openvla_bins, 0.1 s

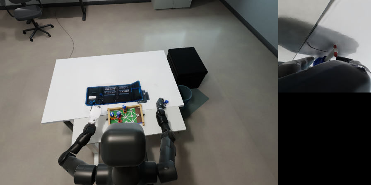R 242 103 1427, 58 7 81, -59 -65 48, 38, tips -34 83 169, -36 142 179, -33 94 115, -52 94 112, -70 99 108. L -356 141 1234, -24 -23 94, 52 -85 -8, 30, tips 3 90 164, 5 143 177, 14 99 111, 32 102 111, 50 107 111. Camera 1237, 2 -57 -82

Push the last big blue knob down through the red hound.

128 128 128 128 128 128 106 128 128 128 128 128 128 128 128 128 128 128 128 128 128 128 128 128 128 128 128 128 101 128 128 128 128 128 128 128 128 128 128 128 128 128 128 128
